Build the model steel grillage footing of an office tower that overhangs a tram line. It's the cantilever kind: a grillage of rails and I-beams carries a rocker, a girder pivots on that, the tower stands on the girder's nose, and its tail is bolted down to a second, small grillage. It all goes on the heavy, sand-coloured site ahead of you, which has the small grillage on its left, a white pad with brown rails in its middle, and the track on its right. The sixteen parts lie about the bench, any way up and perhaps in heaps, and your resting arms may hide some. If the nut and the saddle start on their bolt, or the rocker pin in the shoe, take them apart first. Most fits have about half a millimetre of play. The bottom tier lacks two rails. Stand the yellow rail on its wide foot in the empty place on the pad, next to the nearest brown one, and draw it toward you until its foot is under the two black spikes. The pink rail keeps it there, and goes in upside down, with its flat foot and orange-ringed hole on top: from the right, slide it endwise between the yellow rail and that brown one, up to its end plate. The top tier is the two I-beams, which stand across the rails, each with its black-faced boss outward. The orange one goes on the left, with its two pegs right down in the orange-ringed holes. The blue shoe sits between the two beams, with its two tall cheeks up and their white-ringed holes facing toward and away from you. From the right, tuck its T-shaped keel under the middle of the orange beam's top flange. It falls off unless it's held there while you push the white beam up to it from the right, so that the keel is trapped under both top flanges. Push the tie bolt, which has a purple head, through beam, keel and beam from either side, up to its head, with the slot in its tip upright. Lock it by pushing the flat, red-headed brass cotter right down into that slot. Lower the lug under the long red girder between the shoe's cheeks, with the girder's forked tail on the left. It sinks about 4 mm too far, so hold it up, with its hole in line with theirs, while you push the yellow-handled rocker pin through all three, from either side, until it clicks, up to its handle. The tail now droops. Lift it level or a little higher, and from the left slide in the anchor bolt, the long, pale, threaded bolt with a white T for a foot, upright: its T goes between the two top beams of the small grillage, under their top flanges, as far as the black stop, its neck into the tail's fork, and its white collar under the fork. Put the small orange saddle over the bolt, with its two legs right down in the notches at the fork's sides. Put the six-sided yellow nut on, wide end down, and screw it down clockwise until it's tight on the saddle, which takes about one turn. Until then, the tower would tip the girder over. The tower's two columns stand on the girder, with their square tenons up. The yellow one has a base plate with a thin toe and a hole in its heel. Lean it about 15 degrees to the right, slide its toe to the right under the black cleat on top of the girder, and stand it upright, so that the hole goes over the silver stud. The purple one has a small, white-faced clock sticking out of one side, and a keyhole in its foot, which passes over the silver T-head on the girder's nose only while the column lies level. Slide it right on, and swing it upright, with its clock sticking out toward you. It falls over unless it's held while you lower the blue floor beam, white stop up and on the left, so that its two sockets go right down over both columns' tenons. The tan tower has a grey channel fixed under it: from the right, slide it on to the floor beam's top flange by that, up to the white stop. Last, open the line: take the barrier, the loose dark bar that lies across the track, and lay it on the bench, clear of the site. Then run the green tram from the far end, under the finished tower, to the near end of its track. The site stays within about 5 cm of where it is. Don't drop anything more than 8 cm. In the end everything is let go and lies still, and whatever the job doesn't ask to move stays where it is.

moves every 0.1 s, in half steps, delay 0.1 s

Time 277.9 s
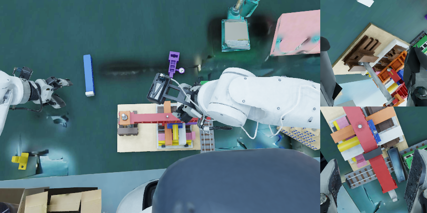C575 R511686304463591520538494593063e611623276 L417727328551582524551448569062e394649238

L461522506511510533500
L461524504511510533500
L461522504511510533500
L461522504511510533500
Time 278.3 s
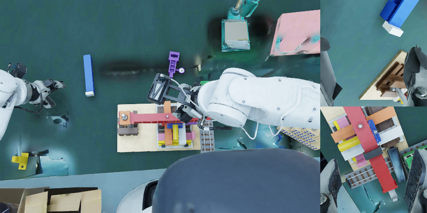C575 R511686304463591521538494593063e611623276 L406732329528592529569460560062e392647236

L461524504511510533500
L462526502509510533500
L462528500509508533500
L462528502509508533500
